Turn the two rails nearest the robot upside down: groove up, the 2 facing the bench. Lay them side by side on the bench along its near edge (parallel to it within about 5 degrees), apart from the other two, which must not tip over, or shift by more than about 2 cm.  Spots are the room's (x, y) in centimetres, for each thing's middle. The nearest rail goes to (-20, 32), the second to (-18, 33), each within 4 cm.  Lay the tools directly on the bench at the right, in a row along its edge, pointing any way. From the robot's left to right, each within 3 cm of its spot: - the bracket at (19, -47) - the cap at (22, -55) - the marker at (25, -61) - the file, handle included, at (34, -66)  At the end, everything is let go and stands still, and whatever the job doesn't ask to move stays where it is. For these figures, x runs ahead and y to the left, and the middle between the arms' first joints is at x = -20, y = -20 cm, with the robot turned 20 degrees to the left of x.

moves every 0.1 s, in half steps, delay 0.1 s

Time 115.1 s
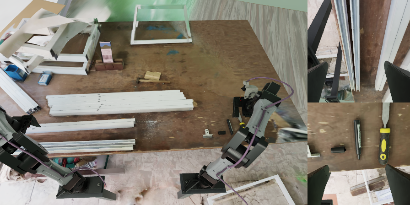C558 R618702358502590543600498501086 L357703328501600503497497600086

R464466500515508506500
R477480500508506506500
R485484501505504502500
R487482500504502501500
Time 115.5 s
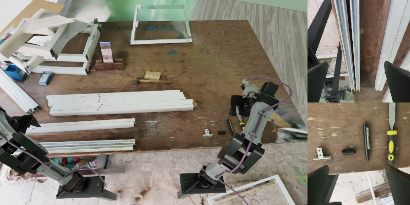C558 R614698358501588548600500498086 L357703328501600503497497600086

R489482499
R491482499
R491482499
R491482499
R492482501
R491482499
R494486500
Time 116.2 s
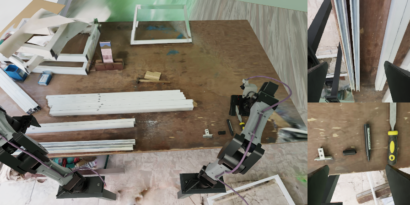C558 R613698358501587549600500497086 L357703328501600503497497600086

R496488499
R496490499
R496490499
R496490499
R496490499
R496490499
R496490499
R497494499
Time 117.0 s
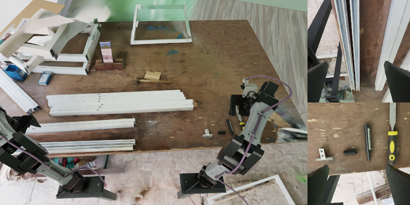C558 R612697358501587549600500497086 L357703328501600503497497600086

R498496501
hold
hold
hold
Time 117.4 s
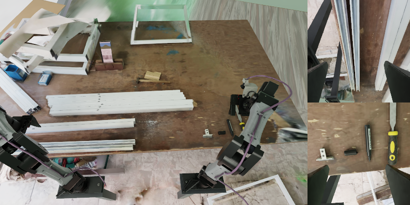C558 R612696358501587550600500497086 L357703328501600503497497600086

hold
hold
hold
hold
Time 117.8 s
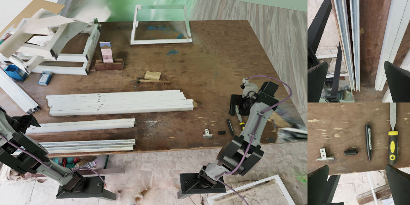C558 R612696358501587550600500497086 L357703328501600503497497600086

hold
hold
hold
hold
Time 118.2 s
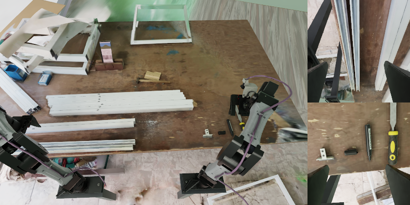C558 R612696358501587550600500497086 L357703328501600503497497600086

hold
hold
hold
hold
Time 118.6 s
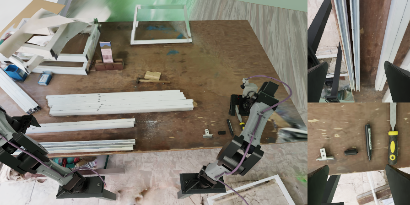C558 R612696358501587550600500497086 L357703328501600503497497600086

done
